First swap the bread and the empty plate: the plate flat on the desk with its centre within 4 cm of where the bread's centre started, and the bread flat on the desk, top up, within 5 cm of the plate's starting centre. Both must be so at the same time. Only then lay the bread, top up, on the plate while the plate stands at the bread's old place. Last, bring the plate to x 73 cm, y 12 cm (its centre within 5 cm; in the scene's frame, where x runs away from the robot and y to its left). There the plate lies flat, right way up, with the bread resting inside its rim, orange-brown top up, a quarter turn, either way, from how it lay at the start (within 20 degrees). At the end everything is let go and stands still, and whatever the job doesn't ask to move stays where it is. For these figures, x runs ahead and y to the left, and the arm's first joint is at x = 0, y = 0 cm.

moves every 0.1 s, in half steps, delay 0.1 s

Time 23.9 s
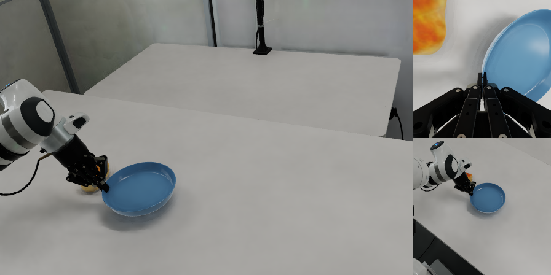C534 R411670451540591497591460493003e371551351

R418492432501524496497
R418492432499524496497
R418492432499524496497
R420492432499526496497
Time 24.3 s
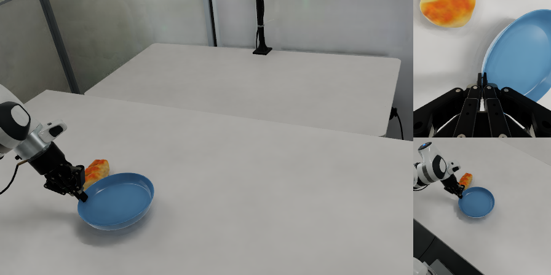C534 R397670444540591493590460483003e367550345

R422492435499526496497
R422492435501526496497
R422494435501524496497
R422496435501524496497
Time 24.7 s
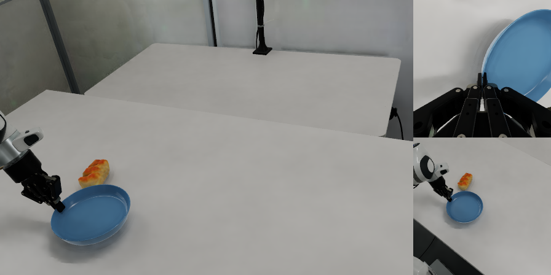C534 R384670436539591488588460473003e364550340

R427496438499524496497
R451494451499518496497
R461504459499516496497
R470512465501516496497
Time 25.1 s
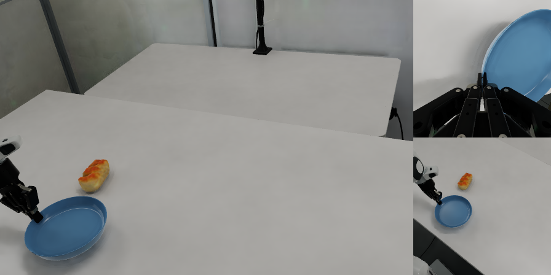C534 R373671429537591484585459466003e362549336

R472516468498516498497
R474516470498514498497
R479514475498512498497
R486510481499510496497
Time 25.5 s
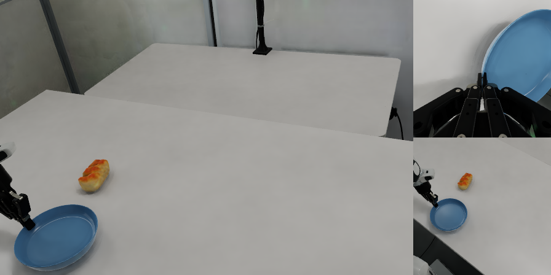C534 R368673425536592482583460461003e361549336

R493512486499508496497
R496514489499506496497
R498518491
R497522493
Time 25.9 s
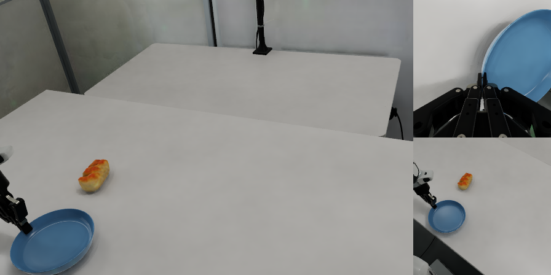C534 R367674423536591482582459459003e361549336

R496526497
R498522500500502498527
R499516504500502498527
R501510504502502498527
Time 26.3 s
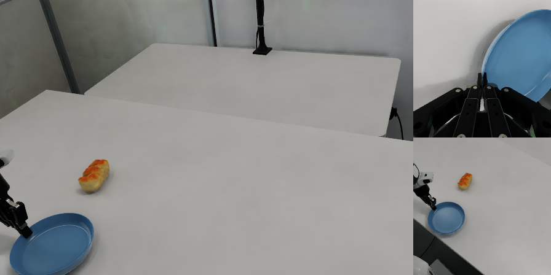C534 R367676422536591480581459459010e361550337

R501508504502502498514
R501508504
R501508504
R501508504
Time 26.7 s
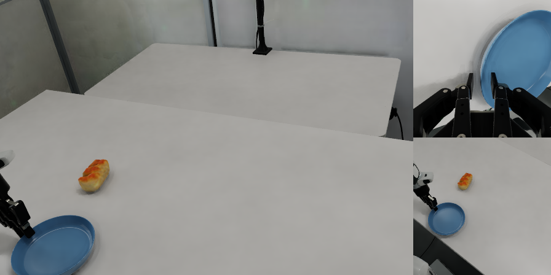C534 R367677423536591480581459458030e361550337

R502506502
R504504503
hold
hold
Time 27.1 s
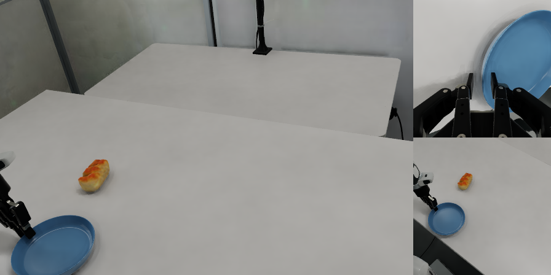C534 R367678423536591480581459458030e361550338

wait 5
R489470506
R477440512
R478408538503496505500
R482386558503494513500
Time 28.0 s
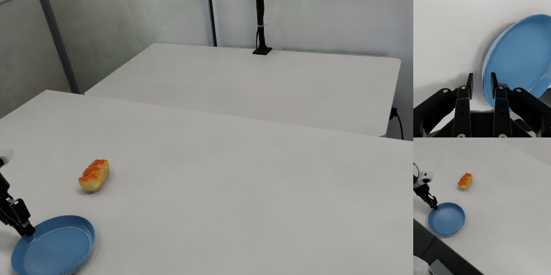C534 R366675425537591482581459457030e361550338

R504408568503490517540
R526438571500490520540
R543468568497490522540
R535488550496492518536
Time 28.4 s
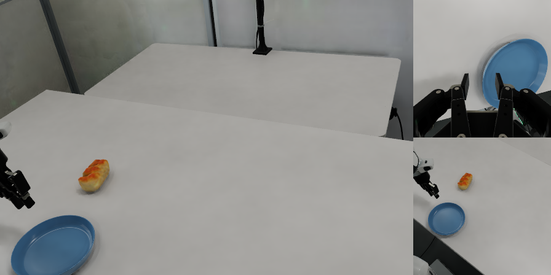C534 R367662436532594488585466459050e362549336

R534498560498492520524
R533502568500490520512
R539502580501488523500
R531502566500490518500
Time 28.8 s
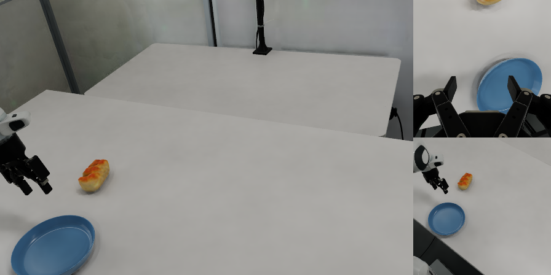C534 R374661444526596491588472462080e364550340

R532502570500490518500
R534502574502490521500
R540500584503488523500
R533500568502490519500
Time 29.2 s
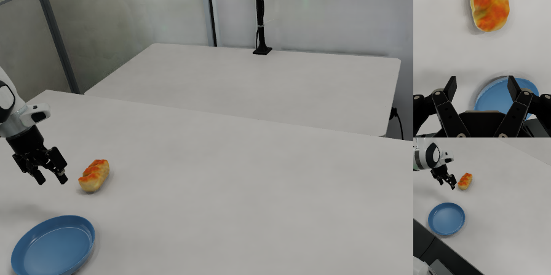C534 R381662453520598494591479465080e367551347

R536502573502490519500
R535502577502490519500
R537500579502488521500
R534500572502490519500
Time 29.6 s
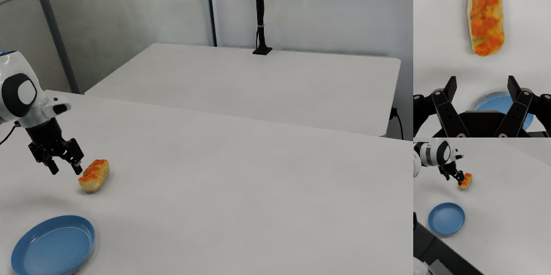C534 R387662462513599496594486468080e370552353

R529504565503490517500
R521506557503492515500
R516506550501492513500
R511504543501492513500
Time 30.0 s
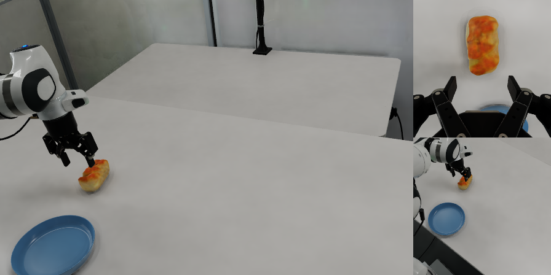C534 R393662470508600498595492470080e373554360

R509502537502492511500
R508500532502494511500
R506500530502494511500
R506500530502494511500
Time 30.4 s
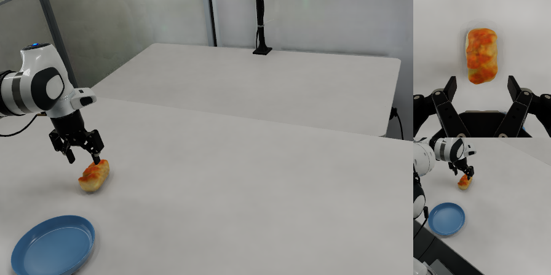C534 R395663474505600499596495472080e375556363

R506500528502494511500
R505500524500494508500
R502498519500496508500
R497498516501496506500
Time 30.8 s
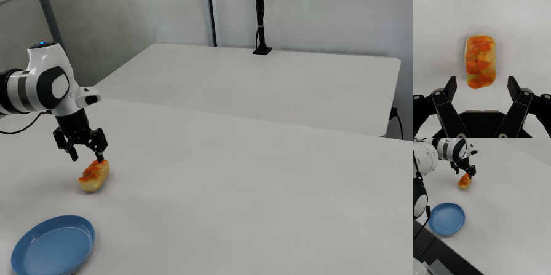C534 R396664476503600500596497473080e376557365

R496496511501496506500
R496496511501496506500
R496496509501496506500
R496498507
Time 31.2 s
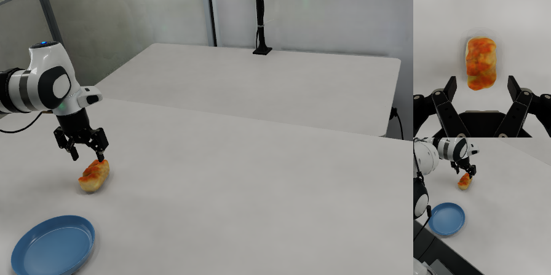C534 R396664477502600500596498474080e376557366

R499498504
hold
hold
hold
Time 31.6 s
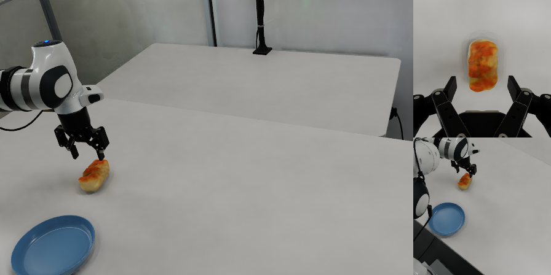C534 R396663478500600501597500475080e376557366

R499500496
R499500496
hold
hold
hold
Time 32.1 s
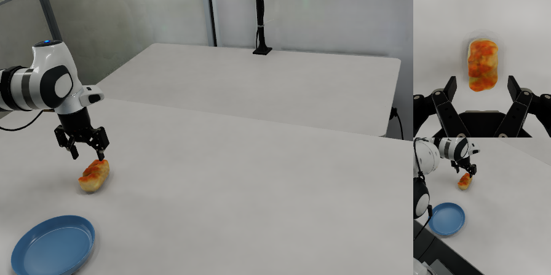C534 R396663478500600500597500475080e376557367

hold
R498522500
R498544498500496500500
R498568500
R500586500
R500582502
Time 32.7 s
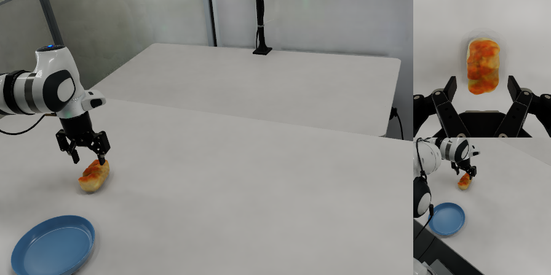C534 R396668477499600498597500476080e377559369

R502568500
R502542500505498497470
R504520501505498495470
R504508499505498495472
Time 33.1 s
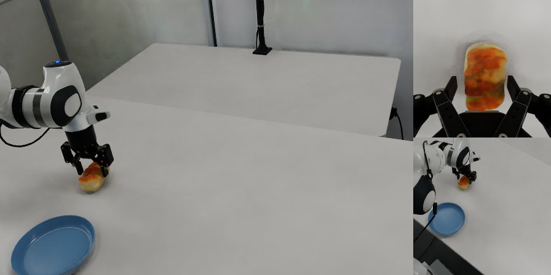C534 R395678478498600497597501476071e378561373

R504502499505498495487
R504502499505498495500
R504502499505498495500
R505502497505498495500
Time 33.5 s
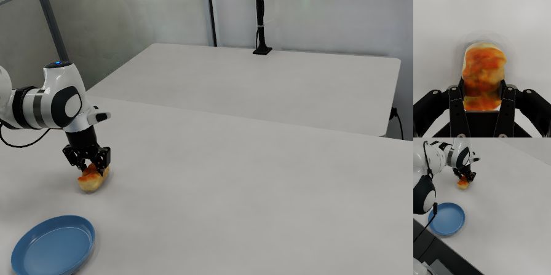C534 R396678478498600498597501476050e378561373

R501502494
R500500492
R500500492
R500500492
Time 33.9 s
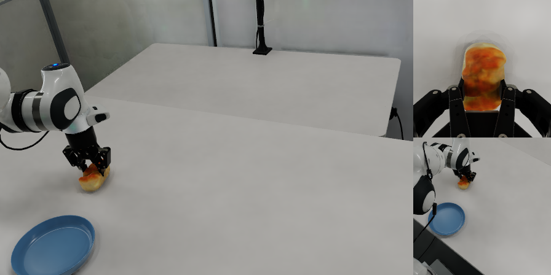C534 R396679478500600500597500477050e378561372

R499466496
R500434498
R498420500
R498416498
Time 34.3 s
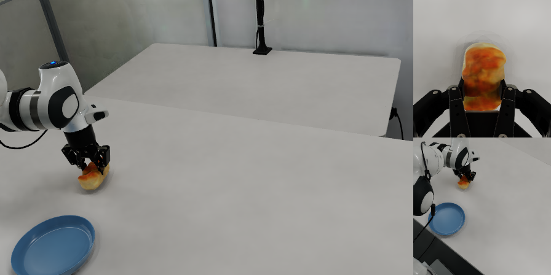C534 R396675478501600501597499477050e377559370

R496438499
R495462503495502503500
R495482505495502505500
R494492507495502505500
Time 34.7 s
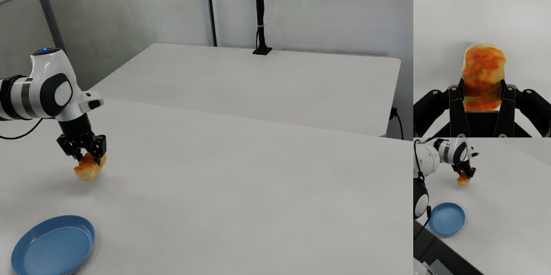C534 R397667477502600502597498477050e376557366

R494492509495502505500
R494492509495502505500
R494494511
R495498513
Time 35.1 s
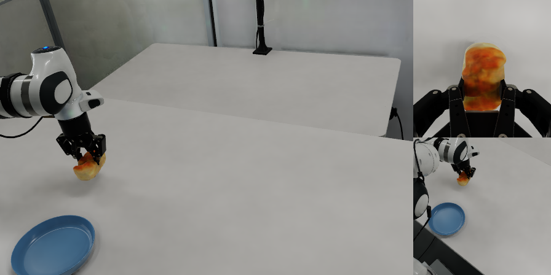C534 R396666476502600500597499477050e376557366

R496502511
R498504508
R499504504
hold
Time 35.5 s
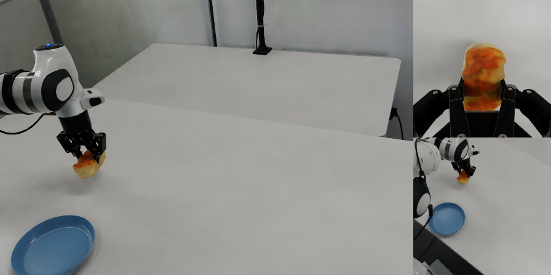C534 R396666478500600499597500476050e376558367

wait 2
R498498498
R498498498
R498498498
R498498498
R499498496
R501498496
R527498496
R555498493
R581498492
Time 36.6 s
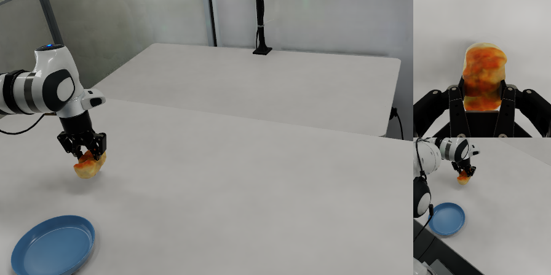C534 R397666478500600499597500476050e377558368

R600496492
R605498495
R574502499
R571506502
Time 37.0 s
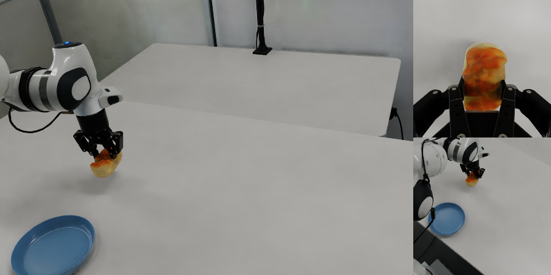C534 R410665476500600500597500476050e380558367

R574508505
R589508504
R578508506
R583508505
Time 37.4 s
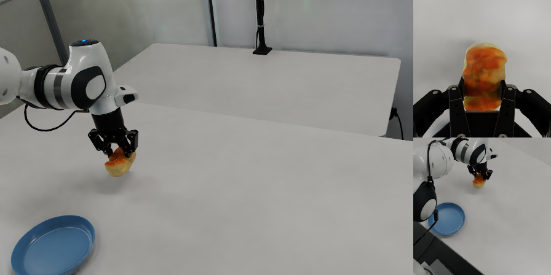C534 R421665475500600500597500476050e382559368

R585508505
R595506505
R578506506
R582508507
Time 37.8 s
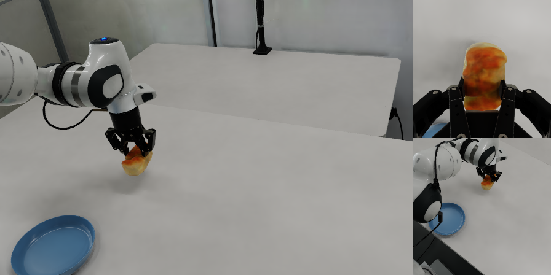C534 R433665474500600500597500476050e386561370

R587508506
R597508506
R580508506
R584512507
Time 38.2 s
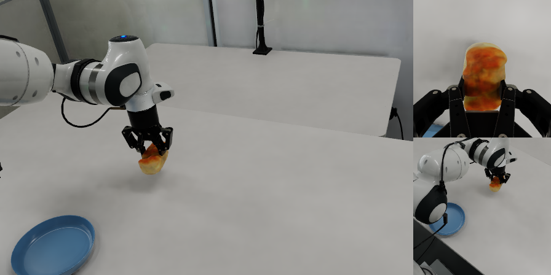C534 R445665474500600500597500476050e390564372

R586516508
R595518505
R582518507
R570530508
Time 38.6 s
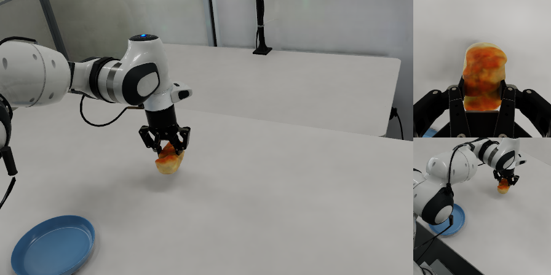C534 R456665473500600500597500476050e394567375

R555540509
R545546509
R541544509
R539538510
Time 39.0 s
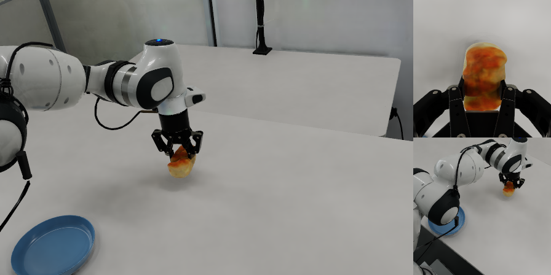C534 R463670472499600499597500476050e398570377

R532528511
R526524512
R522524513
R520526512
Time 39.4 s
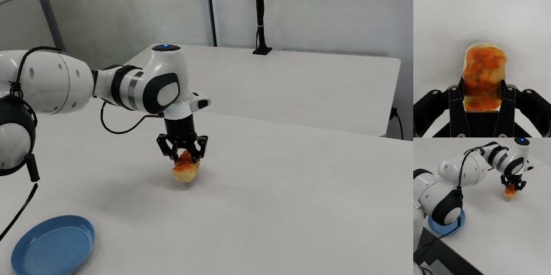C534 R465673472499600498597501477050e400573379

R520528512
R520530512505498497500
R518528512505498497500
R518522510505500497538
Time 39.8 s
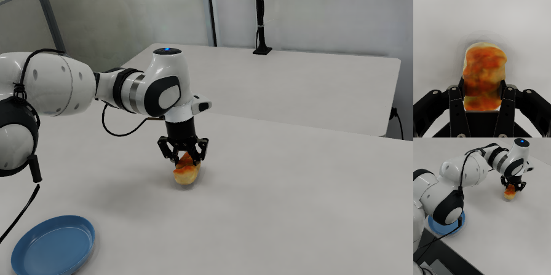C534 R465676472499600498597501477050e400573380

R518518510505500497538
R516514510505500497536
R516512510505500497524
R517512508505500497512
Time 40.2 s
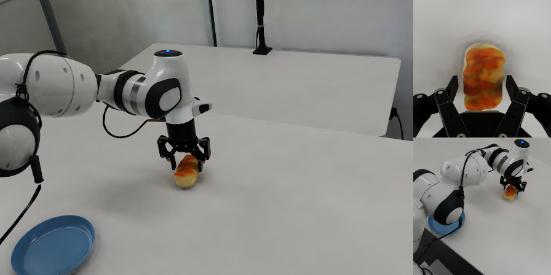C534 R465677473498600498597501477082e401574380

R517512508
R513512505
R509508504
R504504501
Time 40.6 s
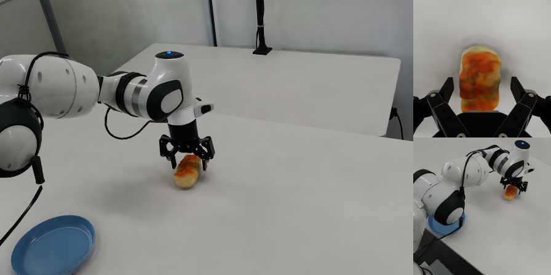C534 R467678473500600500597500477088e401574380

hold
hold
hold
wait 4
R498498500500500500463
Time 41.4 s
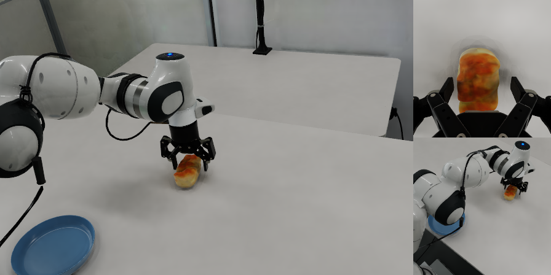C534 R467678474500600500597500477088e402575380

R498498500500500500463
R498498500500500500464
R500498500500500500480
R498498500500500500495
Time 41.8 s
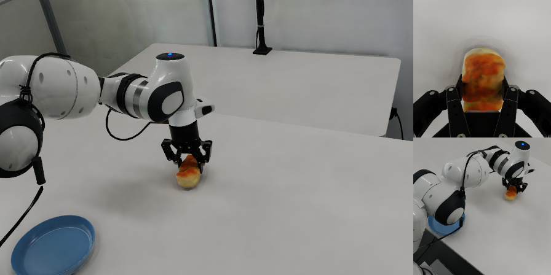C534 R467678474500600500597500477053e401575380

hold
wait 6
R498466500
R498434500
R498420498
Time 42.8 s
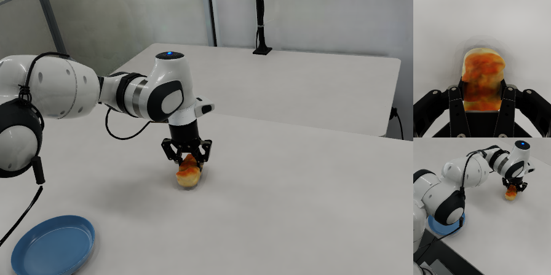C534 R468677474500600501597500477050e401574380

R497420495
R497448493
R497476493
R497496493
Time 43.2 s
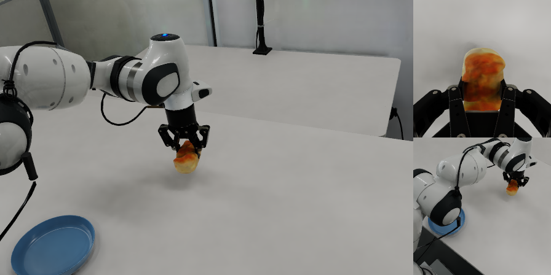C534 R468666474501600502597500477050e399571378

R499504496
R500504498
hold
R504502503
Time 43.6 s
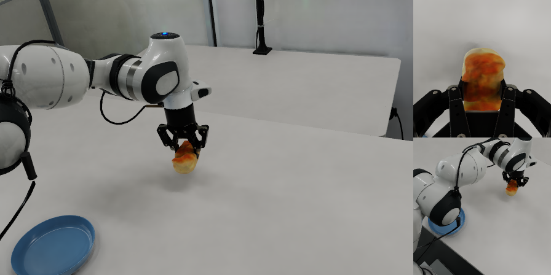C534 R467665473500600500597500477050e399571377

R505502505
R505502503
R504502503
hold
